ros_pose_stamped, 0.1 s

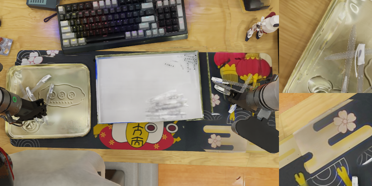R 188 -452 15, -1 1 -100, 52 86 0, 8. L 157 117 21, -14 -8 -99, 52 -85 0, 7. Camera 149 -202 714, 10 4 -99, 0 -100 -4
right_pose: {position: {x: 0.1876, y: -0.4525, z: 0.0148}, orientation: {x: -0.268, y: -0.963, z: -0.004, w: 0.008}}
right_gripper: {position: 0.0080}
left_pose: {position: {x: 0.1565, y: 0.1172, z: 0.0209}, orientation: {x: 0.959, y: 0.269, z: -0.080, w: 0.020}}
left_gripper: {position: 0.0074}

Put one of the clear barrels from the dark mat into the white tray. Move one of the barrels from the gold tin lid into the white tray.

right_pose: {position: {x: 0.1870, y: -0.4524, z: 0.0290}, orientation: {x: -0.269, y: -0.963, z: -0.002, w: 0.012}}
right_gripper: {position: 0.0000}
left_gripper: {position: 0.0000}
